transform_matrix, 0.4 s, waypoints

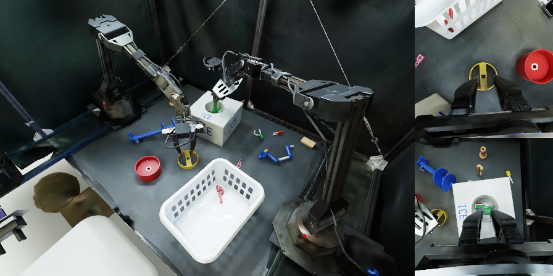R 214 39 161, 2 55 -83, 100 -1 1, 11. L -16 10 47, -33 -37 -87, -76 65 1, 28. Camera -345 -354 654, 54 42 -73, 62 -79 0
right matrix: 0.003 1.000 0.017 0.214 0.832 -0.012 0.554 0.039 0.555 0.012 -0.832 0.161; gripper: 0.011
left matrix: -0.560 -0.762 -0.325 -0.016 -0.668 0.647 -0.367 0.010 0.490 0.012 -0.872 0.047; gripper: 0.028

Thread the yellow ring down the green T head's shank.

right matrix: 0.003 1.000 0.016 0.213 0.836 -0.011 0.548 0.040 0.548 0.012 -0.836 0.155; gripper: 0.000
left gripper: 0.029
